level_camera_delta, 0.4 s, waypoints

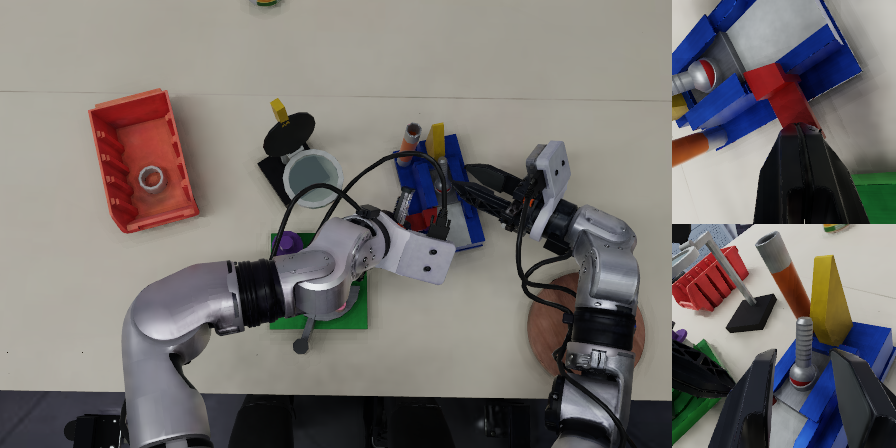R 159 768 225, -83 25 51, 56 45 70, 30. L 84 802 173, 45 85 29, -28 44 -86, 0. Camera 851, 0 98 21, 100 0 0

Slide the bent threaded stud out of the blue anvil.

R477514514500500500501 L497517503501500501500
